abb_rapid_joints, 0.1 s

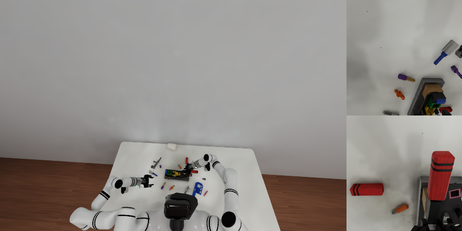R joints 61 96 -143 -37 114 55 -260, 405 -63 83, 3 51 -86, -100 6 0, 14. L joints 1 -68 105 112 -90 -56 -112, 272 204 183, 23 -62 -75, 97 12 19, 43. Camera -51 22 1338, 66 3 -75, 4 -100 0
T_ROB_R: MoveAbsJ [60.7,95.6,-143.0,-36.6,114.5,54.6,-259.9], vmax, fine, tool0;
T_ROB_R: g_MoveTo 14.0;
T_ROB_L: MoveAbsJ [1.0,-68.0,105.4,112.2,-89.8,-56.0,-112.4], vmax, fine, tool0;
T_ROB_L: g_MoveTo 43.3;

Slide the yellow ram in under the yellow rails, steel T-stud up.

T_ROB_R: MoveAbsJ [60.7,95.5,-143.1,-36.9,114.2,54.5,-259.5], vmax, fine, tool0;
T_ROB_R: g_MoveTo 0.0;
T_ROB_L: g_MoveTo 44.1;
